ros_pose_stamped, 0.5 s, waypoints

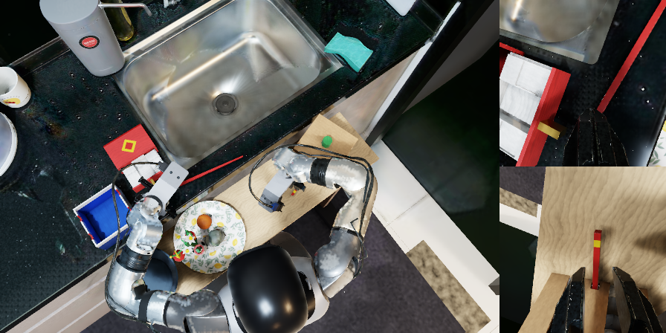R 253 -173 -54, -15 -16 -98, 80 56 -22, 22. L 334 152 35, 52 -31 -79, -77 -58 -28, 0. Camera 4 45 1070, 29 -10 -95, -33 -95 0
right_pose: {position: {x: 0.2529, y: -0.1725, z: -0.0541}, orientation: {x: -0.456, y: -0.883, z: 0.107, w: 0.030}}
right_gripper: {position: 0.0224}
left_pose: {position: {x: 0.3340, y: 0.1523, z: 0.0352}, orientation: {x: 0.829, y: -0.457, z: 0.322, w: 0.011}}
left_gripper: {position: 0.0000}

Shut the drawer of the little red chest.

right_pose: {position: {x: 0.2527, y: -0.1816, z: -0.0782}, orientation: {x: -0.460, y: -0.881, z: 0.107, w: 0.031}}
right_gripper: {position: 0.0162}
left_pose: {position: {x: 0.3718, y: 0.1645, z: 0.0355}, orientation: {x: 0.825, y: -0.455, z: 0.335, w: 0.000}}
